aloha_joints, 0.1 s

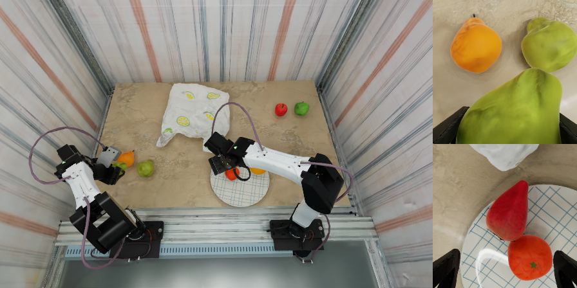R joints 54 93 69 -47 10 27, 237 -30 113, 33 15 -93, 42 -91 0, 76. L joints 42 67 46 -58 27 64, 210 392 116, 44 -21 -88, -42 -91 0, 55. Camera -169 -7 965, 50 0 -87, -1 -100 -1
[0.725, 1.171, 0.811, -1.004, 0.471, 1.115, 0.58, 0.945, 1.628, 1.207, -0.816, 0.182, 0.478, 0.80]

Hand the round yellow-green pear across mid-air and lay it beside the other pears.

[0.762, 1.248, 0.654, -0.780, 0.485, 1.161, 0.48, 0.923, 1.753, 1.159, -0.653, 0.170, 0.456, 0.80]
